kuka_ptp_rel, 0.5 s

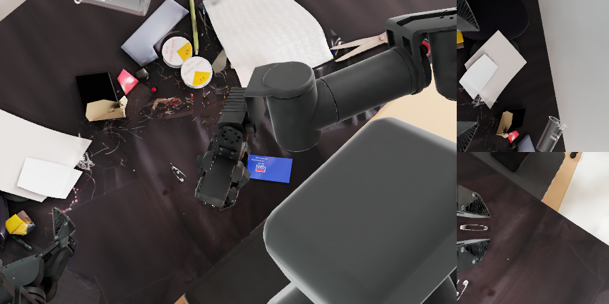R joints -33 -31 74 -114 17 36 67, 226 65 27, -27 42 -87, 83 55 0, 31. L joints 23 12 27 -153 -5 73 -47, 366 327 204, 76 -22 -60, -25 -97 4, 108. Camera 138 91 1028, 14 -11 -98, -60 -80 0

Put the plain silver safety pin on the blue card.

R: PTP_REL {A1 0.42, A2 0.18, A3 0.15, A4 2.21, A5 -0.04, A6 -1.96, A7 -0.96}
R: GRIP(29.6)
